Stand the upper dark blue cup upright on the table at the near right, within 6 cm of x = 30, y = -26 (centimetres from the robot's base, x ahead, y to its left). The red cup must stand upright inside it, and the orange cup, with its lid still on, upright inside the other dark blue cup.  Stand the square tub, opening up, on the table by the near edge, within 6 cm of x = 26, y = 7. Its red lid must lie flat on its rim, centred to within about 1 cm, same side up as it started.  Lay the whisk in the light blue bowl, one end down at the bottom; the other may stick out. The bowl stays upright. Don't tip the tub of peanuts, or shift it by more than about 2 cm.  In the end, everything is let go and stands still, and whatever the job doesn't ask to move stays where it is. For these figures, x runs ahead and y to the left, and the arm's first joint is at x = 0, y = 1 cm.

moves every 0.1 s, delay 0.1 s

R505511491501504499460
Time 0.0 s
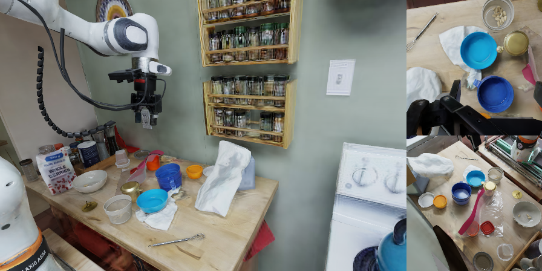C522 R441561430488597480425504567088e380471348

R509522482501507498460
R511526477502509498460
R513529470502511497460
R514529467503512496460
R514530465503513495466
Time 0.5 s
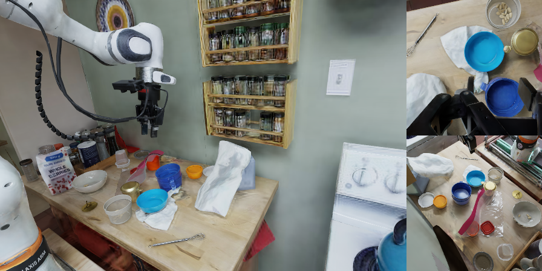C522 R445571424487598483432504573047e380471347

R514531463503513495475
R514532463503513495485
R514532463503513494495
R514532463502513494500
R514531463502513494500
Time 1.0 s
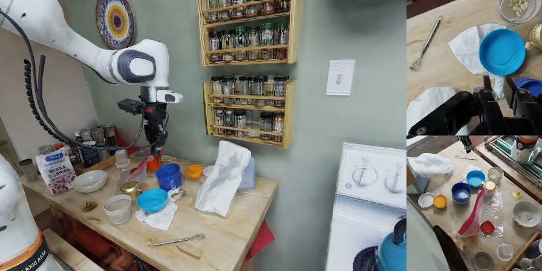C522 R450583413488598488442503582022e379471344

R514531463502513495500
R514531463502514495500
R515531463502514495500
R515532464502513495500
R515533465502513495500
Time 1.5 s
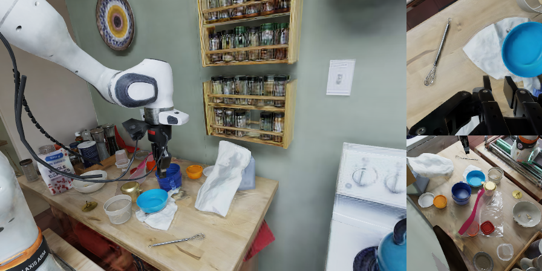C522 R455596401491599492456503590022e379471343

R516534465502513495500
R516535465501513495500
R517536465501513495500
R517537466501513496500
R516535468501512496500
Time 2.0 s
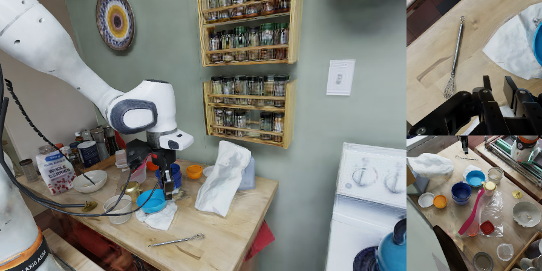C522 R460608390495600497470501596022e382471343

R513526475500510497500
R511522479500509498500
R510519482500508498500
R510517484500507498500
R508516485501507498500
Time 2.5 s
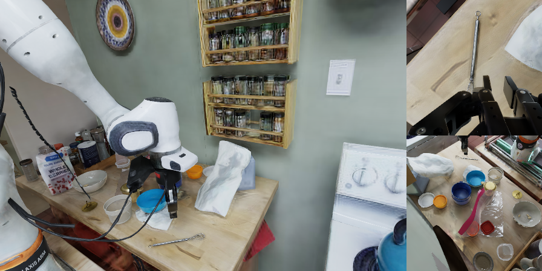C522 R464617381498600498480501598022e388472347

R507514487501506499500
R506511489501506499500
R505510490501505499500
R505509491501505499500
R504509491501505499500
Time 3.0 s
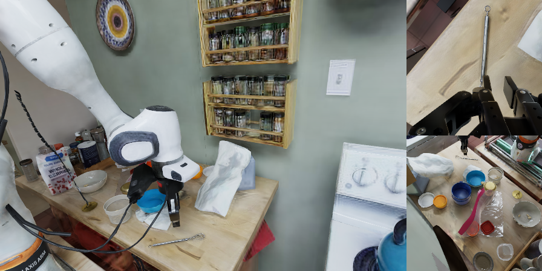C522 R466622378499600499485501599022e392472349

R504508491501504500500
R503506493501503500500
R503504495
R503502496
R503501496
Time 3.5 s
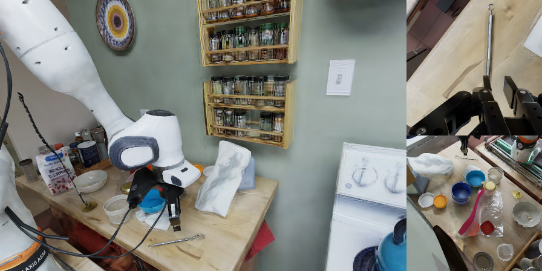C522 R467624376500600499488501599022e394473350

R503501496
R502501496
R502501497
R501501498
hold
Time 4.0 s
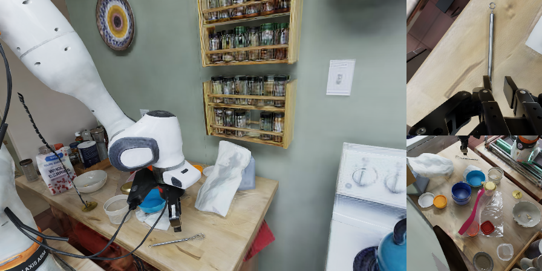C522 R467624375500600500489500599022e394473350

hold
hold
hold
R500513500
R500527499500498500500
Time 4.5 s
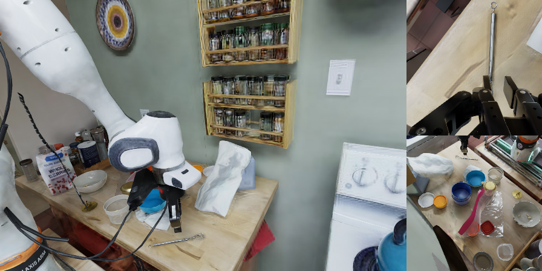C522 R467624375500600500489500599022e395473350

R499534499
R499536500
R499527503
R500517506
R502508507
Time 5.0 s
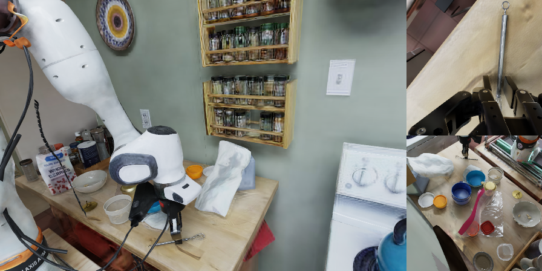C522 R467634373500600500488500599022e403476356

R503503508
R503501508
R502501508
R502501507
R502502507
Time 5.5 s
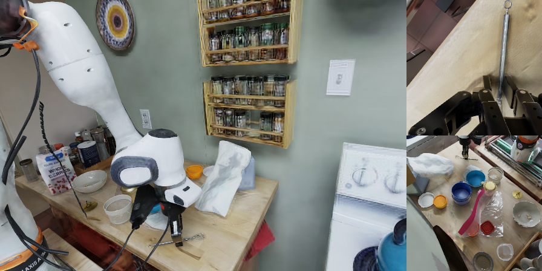C522 R467636373500600500488500599022e404477358

R502501507
R502501507
R502501507500499500478
R501500507500499500478
R501500506500500500480
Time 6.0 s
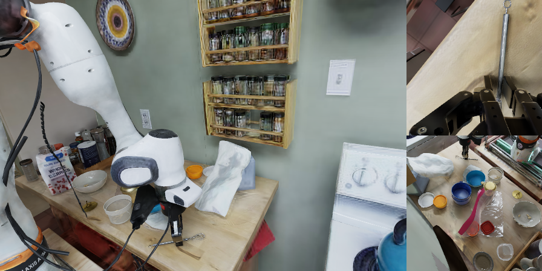C522 R467636374500600500487500599015e405477358

R501500504500500500490
R500501502500501500495
R500500501500501500495
R499500500500501500495
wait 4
R499487500
R499474500
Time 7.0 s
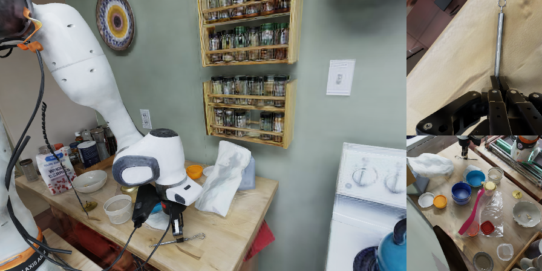C522 R468636375500600500487500599005e404477358

R499457500
R498442499
R497449498
R496462497
R494479495
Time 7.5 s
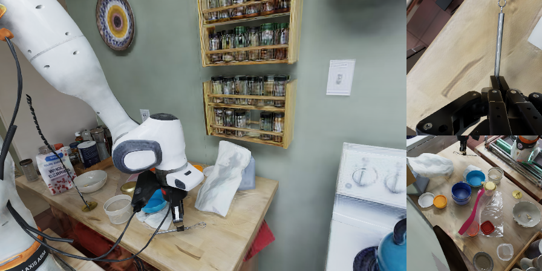C522 R469623377501600500488500599005e396473351

R492491493
R491496492
R492496492
R494495495
R496494498
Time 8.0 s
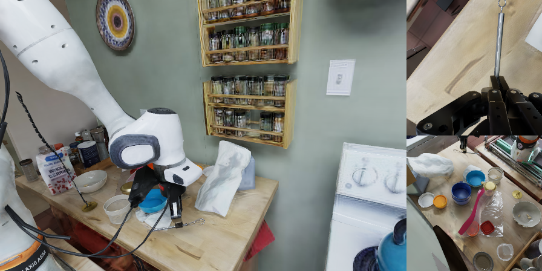C522 R468622375500600499488501599005e393472349

R498495500
R499497501
hold
hold
R501502500
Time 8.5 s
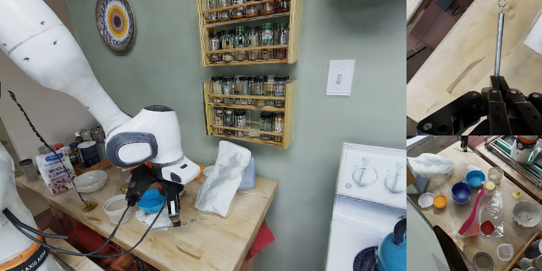C522 R467620375500600500487500599005e391472347

R501502500
R501502500
R501502500
R501502500
R501502500
R501502500
R501502500
R501502500
R502502500
R502501500
R502500501
R503500501
R503499501
R495497509498494502495
R487495517497488504495
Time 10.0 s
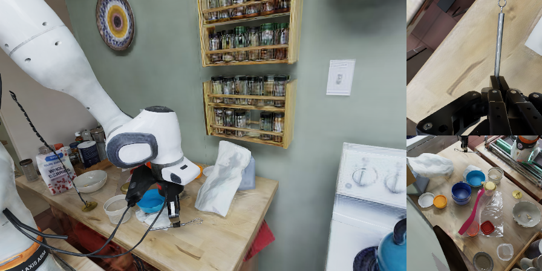C522 R467621375500600500487500599005e391472347

R478492524495481507495
R472489529493477509495
R470487531493475510495
R470485530493474510495
R470484529493473510495
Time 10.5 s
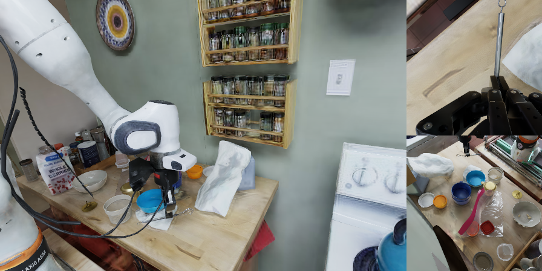C522 R458619386491599490464506593005e390472350

R470484528493473510495
R470484528493473510495
R470485528493473510495
R471486527493473510495
R472487527493472511495
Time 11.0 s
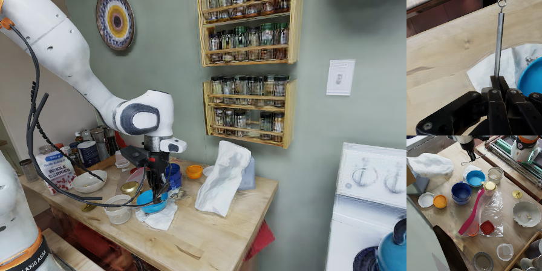C522 R448614397485597479439507579005e389472353

R472491528492472511495
R472494529492473511495
R477508525492473511495
R482518519493475511495
R490520511494480510495
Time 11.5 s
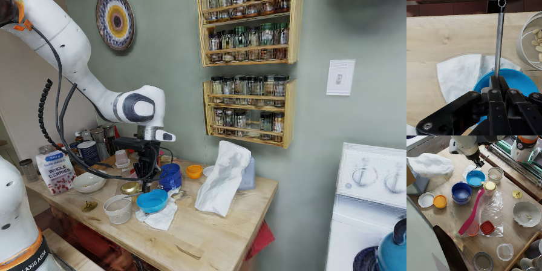C522 R437613408484593466417505555005e390473359

R496522504495485508495
R500519501496489506495
R501516500497491505495
R501514501498492504495
R500510503499493503495
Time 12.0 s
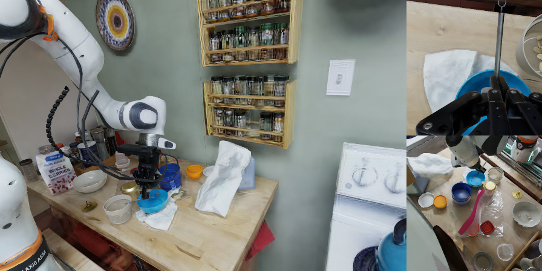C522 R435621409483589459410502543005e395477368

R500508503500495502495
R500507504501496502495
R500506503501496502495
R500506503501496502495
R500506503501496502495
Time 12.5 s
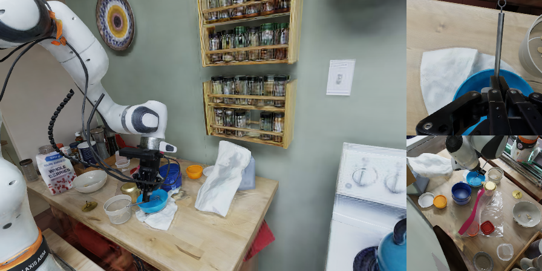C522 R435624409482589457409502541005e396478371

R500505503501496502495
R500505503501497502495
R500504503502497501495
R500503503502497501495
R500501502502497501495
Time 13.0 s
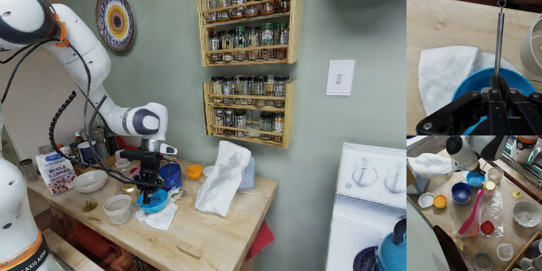C522 R435626409482589457409502541005e397479373

R500500501501497502495
R499500501501497502495
R499500501501497502495
R499500501501497501495
hold
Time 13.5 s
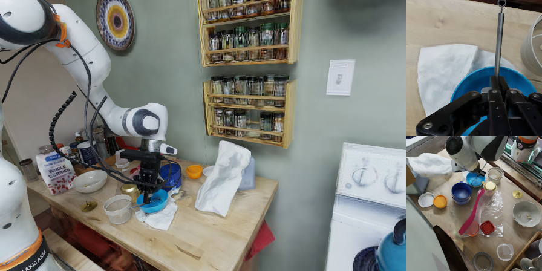C522 R435626410483589457408501539005e397479373

hold
hold
hold
hold
hold
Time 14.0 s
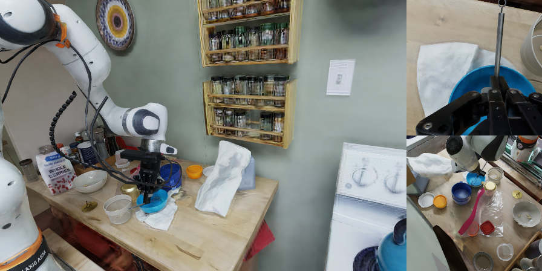C522 R435626410483589457408500538005e398479373

hold
hold
R499500499500500500515
R500500499500501500515
R500500499500501500515
R500500499500501500506
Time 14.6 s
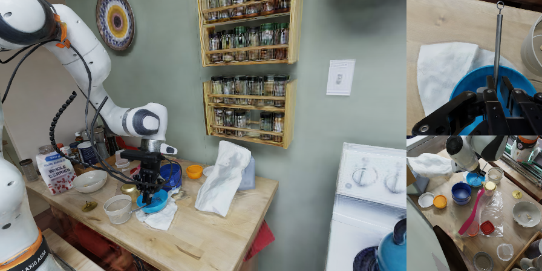C522 R435626410483589457407500538020e397479372

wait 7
R499480503503501498500
R500461506506502496500
R500447523511504492500
R499439537515507489500
R495451546515507489510
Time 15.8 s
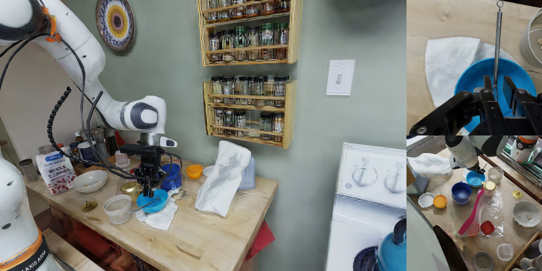C522 R438619414487592463408502539020e394476368

R491468549513507490510
R490485550512506492508
R491497538508505495500
R494501540508505495500
R497502544509506495500
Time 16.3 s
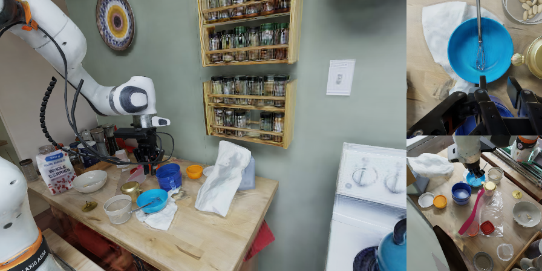C522 R438608430498598479411508545030e388473361

R498503550510506494500
R497503544507505495500
R498503541506504496500
R499503537505504496500
R501503533505503496500
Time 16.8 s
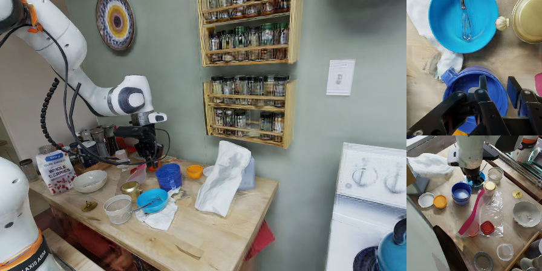C522 R437608443504599490414508551030e388474364

R501503529504503496500
R501503525503502497500
R501503522502502497500
R501503520501501497500
R501503519501501497500
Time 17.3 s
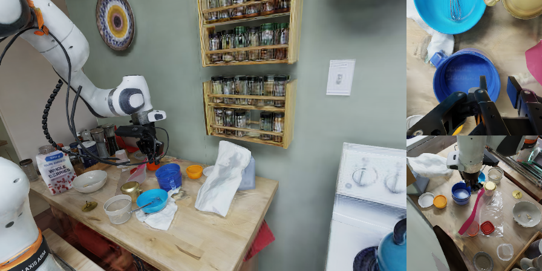C522 R438608451507600496416508554030e389475366

R500502519
R500502518501501498500
R500502516
R500503513
R500503510
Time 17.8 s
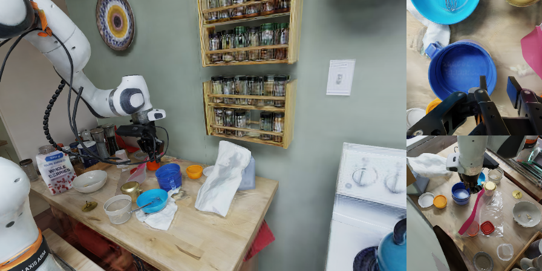C522 R438608454509600498417508555030e389475368

R500503509
R500502508
R500502508
R499502507
R499502505
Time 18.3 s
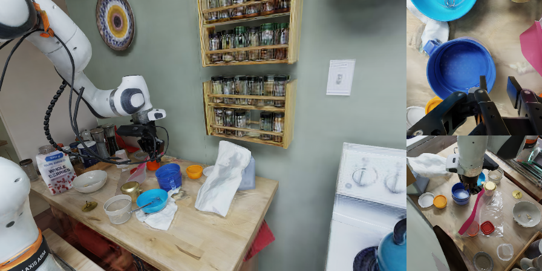C522 R438608456510600498417509555030e390476369

R500501502
hold
hold
R500499498
R500499497
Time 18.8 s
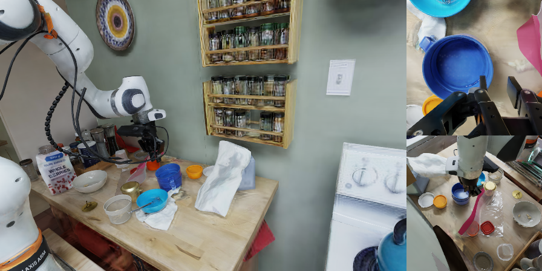C522 R438609457510599498417509555030e390476370

R500499497
R500499497
R500499498
R500498498
R500498499
R501498499
R501498499
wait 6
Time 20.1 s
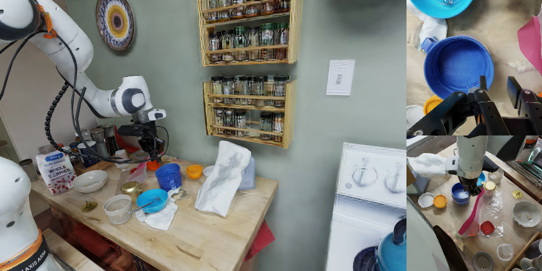C522 R438608457510599498417509555030e390476370

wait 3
R501516500500500499500
R503530500501500497500
R503532501
R504537504
R504538505
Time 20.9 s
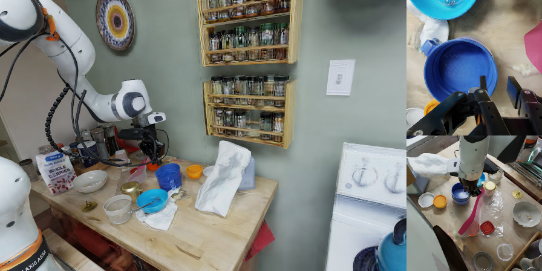C522 R439613456512599497417512554030e391477372

R504529507
R503520506
R502512507
R502507507
R502505507
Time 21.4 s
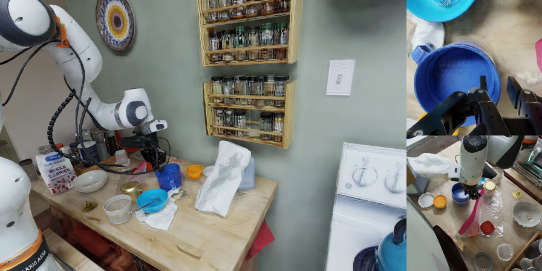C522 R439620455512599497417512554030e394479376

R502505507
R502506506501500500470
R501505504500500500470
R501504503500500500473
R501502503500500500482
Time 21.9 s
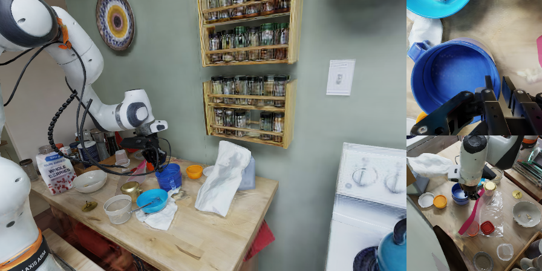C522 R440621457512599498417511555013e394480377

R500500502500500500491
hold
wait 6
R499487499
R499475499
R499458499
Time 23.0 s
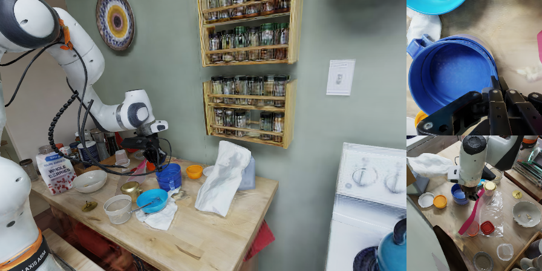C522 R440621458513599498417511555004e394480377

R499444498
R497435497
R494432495
R492450494
R491469494500498502496
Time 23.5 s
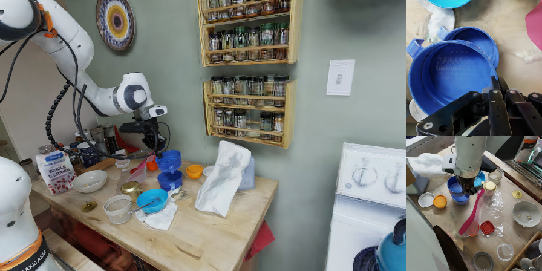C522 R442603459514599498419513557004e390476370

R491487494500498503496
R492496495500498503496
R492499495500498503496
R493499495500497503497
R494498495500498503496
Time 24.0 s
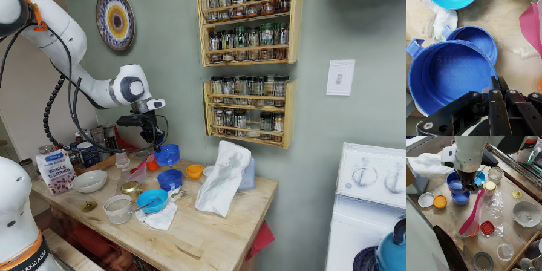C522 R441598459514599498418513556004e388475366

R496498495
R499497496
R500497497
R500497498
R500498499
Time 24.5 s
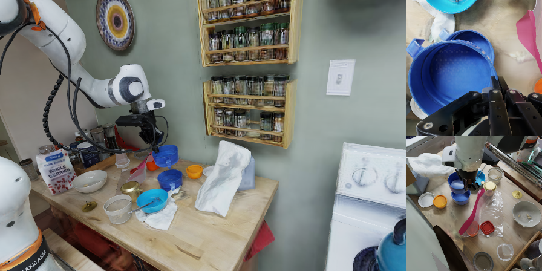C522 R440598457512599498417511555004e388474365

hold
hold
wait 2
R502502486500503500497
R503503471500507500497
R504502466500508500497
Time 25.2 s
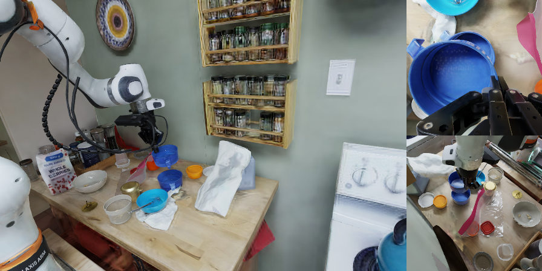C522 R440598456512599498418511556004e387474364

R505501459500511500497
R506500457501512500497
R506500453501514500497
R505499466502511499497
R506499465502511499497
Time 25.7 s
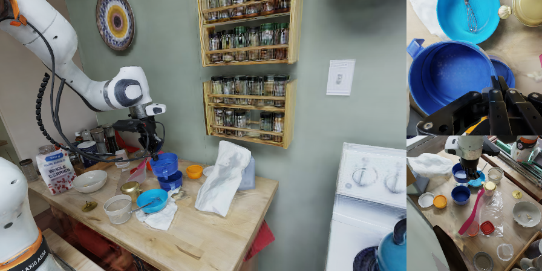C522 R442600440509599494424511564004e384472357

R507500464502512499497
R509501459502514499497
R508501469502511499497
R510500468503511499497
R512500467503512499496
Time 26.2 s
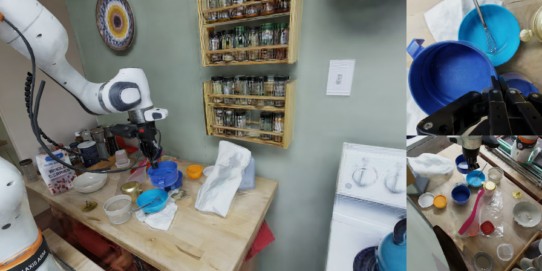C522 R444600426508599493431511572004e381471349

R515501461503514499496
R512501471502511498496
R515501471502511498496
R518501470502512498496
R523501464502513498496
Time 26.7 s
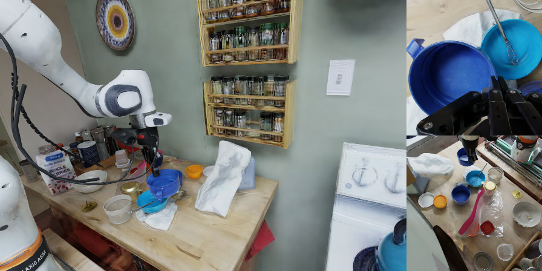C522 R448601412505600492441509580004e378471343

R520501472502510498496
R524501472501510497497
R528502472501510497496
R533503467500511497496
R528502475500509497496
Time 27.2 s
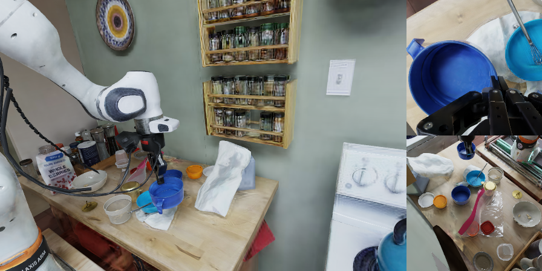C522 R454601402503600493452508587004e377471341

R529509475500509497496
R530516475499509498497
R533522471499510498497
R532534474498511498496
R529542479498511498496
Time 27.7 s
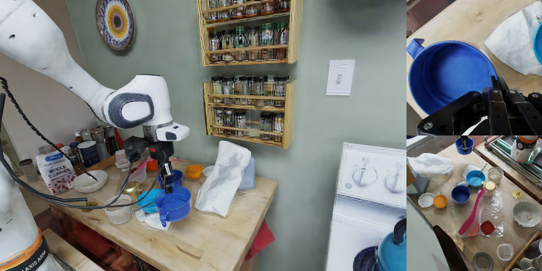C522 R462604391502600493464507593004e380471342

R524546484498511499496
R519540490498509499496
R515536495498508499496
R513530500498508498496
R512526502499508498496
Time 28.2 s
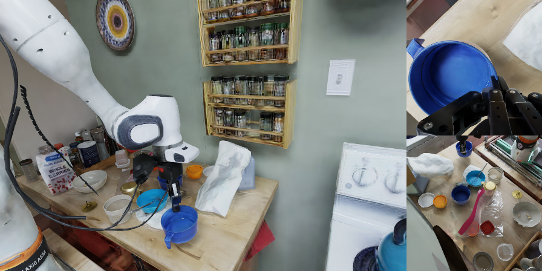C522 R466617385500600492472508596004e390472349

R512522503499507498496
R511520503499506498496
R511515503500505498496
R511513503500504498496
R511511504500504498496
